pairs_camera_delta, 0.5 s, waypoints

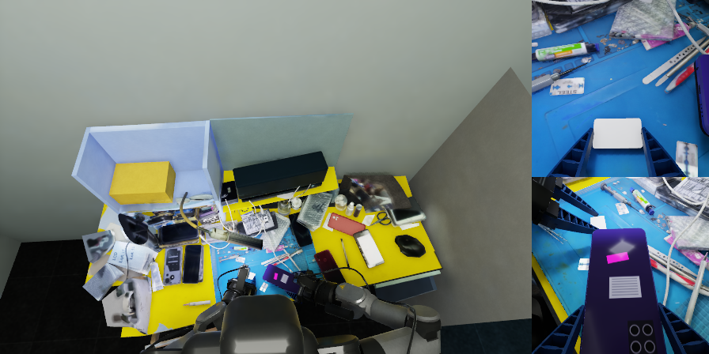R 105 443 1217, -68 5 73, 42 -79 45, 73. L -76 436 1265, 25 -25 93, 96 20 -20, 46. Camera 1348, -1 -49 -87

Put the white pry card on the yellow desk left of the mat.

R: position x=-88 y=+5 z=-5 rotation rx=+0.2 ry=-0.9 rz=-0.4 grip=-15 | L: position x=-19 y=+44 z=-56 rotation rx=-2.2 ry=+10.5 rz=-0.5 grip=-14
